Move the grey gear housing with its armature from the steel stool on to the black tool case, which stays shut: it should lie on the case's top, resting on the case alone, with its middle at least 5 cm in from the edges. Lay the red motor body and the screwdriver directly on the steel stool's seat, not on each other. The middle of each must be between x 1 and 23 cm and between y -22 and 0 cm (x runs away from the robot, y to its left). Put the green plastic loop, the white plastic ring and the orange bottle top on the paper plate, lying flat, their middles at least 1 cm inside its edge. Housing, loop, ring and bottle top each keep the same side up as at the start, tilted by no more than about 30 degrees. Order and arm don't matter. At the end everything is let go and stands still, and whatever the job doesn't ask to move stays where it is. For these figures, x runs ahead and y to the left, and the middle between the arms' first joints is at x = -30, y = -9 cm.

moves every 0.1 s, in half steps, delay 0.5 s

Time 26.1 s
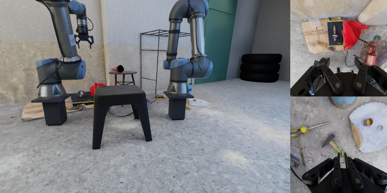C515 R582585573500600500590500457016 L377487559501600500587499550084

R568580484
R537582493
R509564498
R504544499
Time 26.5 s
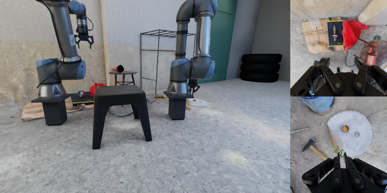C515 R609585568500600500591500459016 L377487559501600500587499550084

R500516500
R500506500
hold
hold
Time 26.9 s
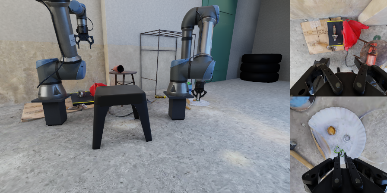C515 R621598565500600500592500461016 L377487559501600500587499550084

R501500502500500500536
R502498500500500500536
R500478500500500500536
R500458500500500500527
